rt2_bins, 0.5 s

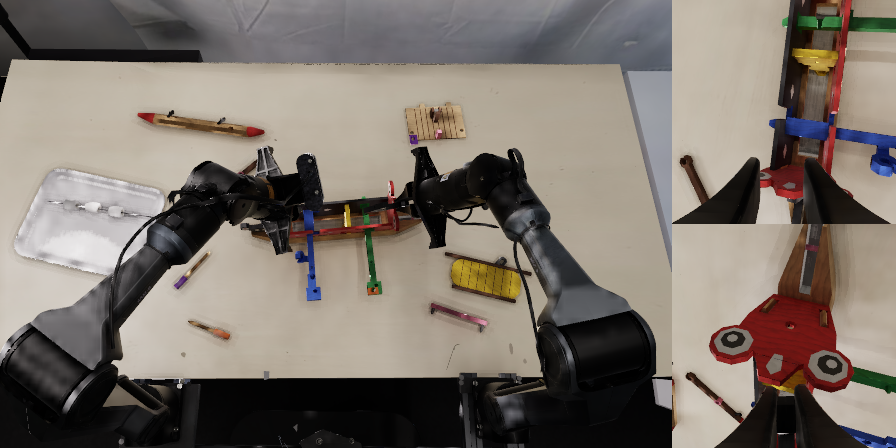R 333 -134 148, 19 43 -88, -94 -18 -28, 9. L 319 58 187, 32 -32 -89, -94 -20 -27, 21. Camera 7 2 933, 34 -2 -94, 0 -100 2

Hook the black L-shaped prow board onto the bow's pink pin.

0 140 101 137 130 128 116 255 141 170 114 131 140 117 199
